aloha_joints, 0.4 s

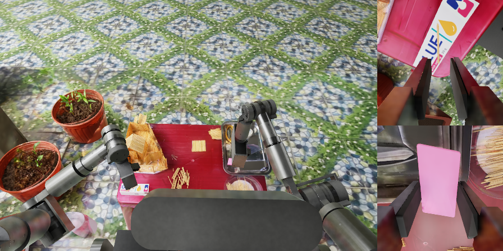R joints 151 -98 -106 -49 11 108 112, 550 -144 76, 1 1 -100, -100 6 -1, 30. L joints -120 -77 142 -110 -34 116 -2, 435 278 94, 0 1 -100, -87 -49 -1, 16. Camera -37 25 987, 65 2 -76, 3 -100 0
[-2.089, -1.352, 2.481, -1.925, -0.591, 2.030, -0.028, 0.19, 2.643, -1.712, -1.851, -0.847, 0.199, 1.893, 1.955, 0.37]

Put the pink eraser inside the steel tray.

[-2.082, -1.349, 2.480, -1.925, -0.590, 2.026, -0.026, 0.19, 2.578, -1.630, -1.650, -0.869, 0.041, 1.874, 1.616, 0.34]
